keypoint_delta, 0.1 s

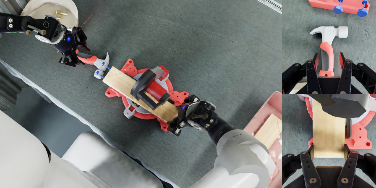R 114 1036 237, -28 94 19, 53 -1 85, 61. L -206 1046 462, 38 92 -5, -34 9 -94, 51. Camera 1102, 0 96 29, 100 0 0

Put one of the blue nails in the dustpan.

R500500500522500534479501465 L509484463504504536502492510
